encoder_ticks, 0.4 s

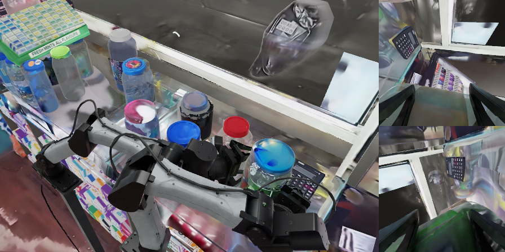R joints -66 83 67 -41 -58 49, 264 -495 230, 89 8 -45, -45 16 -88, 76. L joints -73 142 133 -6 -41 -104, 298 -363 248, 84 -51 -19, 20 -4 98, 83. Camera -188 -531 852, 57 45 -69, 62 -78 0
1297,2996,2814,1585,1389,2608,76,1214,3660,3559,1977,1578,863,83

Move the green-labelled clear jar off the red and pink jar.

1295,3043,2638,1725,1255,2547,75,1172,3673,3396,2169,1686,871,83
